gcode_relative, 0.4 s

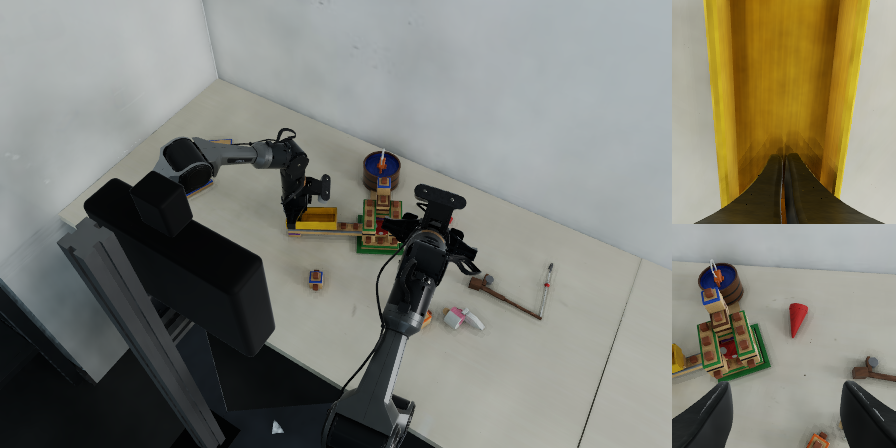R 256 -231 372, 74 22 -63, 19 -97 -12, 57. L 337 145 65, -1 1 -100, -88 -48 1, 1. Camera -346 -411 1176, 51 33 -79, 53 -85 -1

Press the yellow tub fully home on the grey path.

T1 G91 G1 X0.0 Y0.0 Z0.0 A0.0 B0.0 C0.0 S57.6
T2 G91 G1 X18.4 Y-28.7 Z8.4 A-0.4 B-0.7 C-0.2 S2.0
